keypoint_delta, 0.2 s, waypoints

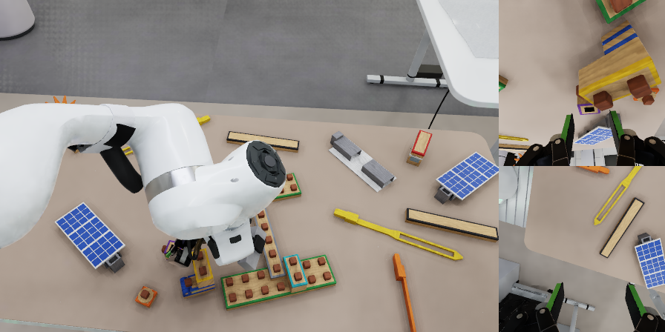R 490 476 360, 0 100 0, -23 0 97, 80. L -141 666 349, -48 87 11, -24 0 -97, 49. Camera 738, 0 77 64, 100 0 0

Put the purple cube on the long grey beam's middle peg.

R500500500501500496499500505 L491518504500501496502500505
